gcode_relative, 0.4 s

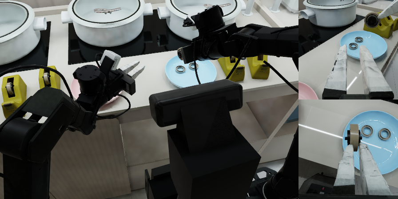R 414 -178 174, 74 15 -66, 19 -98 -1, 10. L 403 -21 171, 55 -84 -1, -84 -55 0, 17. Camera -124 101 658, 61 -18 -77, -28 -96 0

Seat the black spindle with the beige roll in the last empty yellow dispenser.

T1 G91 G1 X5.5 Y-57.9 Z-5.6 A-0.2 B1.1 C-5.4 S0.0
T2 G91 G1 X-1.3 Y4.3 Z-0.1 A0.0 B0.0 C0.0 S17.5
